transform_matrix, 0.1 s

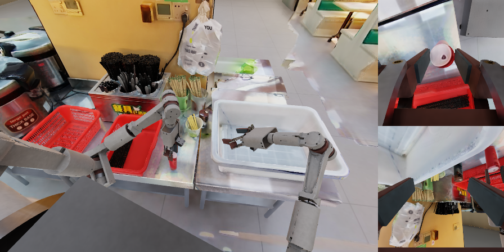R 620 81 234, 32 70 -64, -91 41 0, 78. L 491 288 136, -1 1 -100, -100 -4 1, 40. Base. Head 26 47. Camera 107 27 804, 62 30 -73, 43 -90 1
right matrix: -0.261 -0.912 0.317 0.620 -0.584 0.411 0.700 0.081 -0.769 -0.002 -0.640 0.234; gripper: 0.078
left matrix: 0.036 -0.999 -0.012 0.491 -0.999 -0.036 0.013 0.288 -0.014 0.012 -1.000 0.136; gripper: 0.040
base: 0.000 0.000 0.000
head: 0.448 0.819

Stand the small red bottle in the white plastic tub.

right matrix: -0.264 -0.909 0.322 0.620 -0.582 0.416 0.698 0.079 -0.769 -0.003 -0.639 0.234
left matrix: 0.037 -0.999 -0.016 0.491 -0.999 -0.037 0.015 0.288 -0.016 0.015 -1.000 0.184; gripper: 0.000
